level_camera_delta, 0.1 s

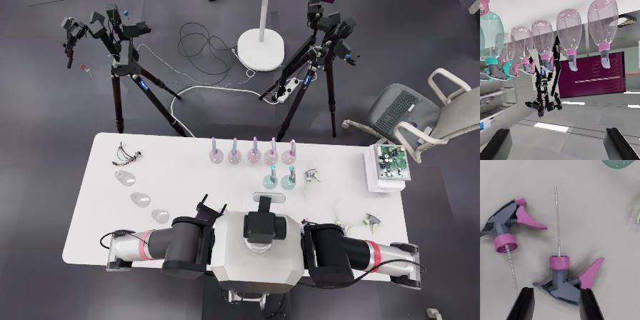R 336 1305 64, -30 86 42, 77 -4 63, 39. L -111 1148 193, 41 26 87, -89 -10 45, 85. Camera 1386, 0 95 32, 100 0 0

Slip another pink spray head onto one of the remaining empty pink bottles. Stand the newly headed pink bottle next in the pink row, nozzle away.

R500500500500500500499 L498533477495492498501
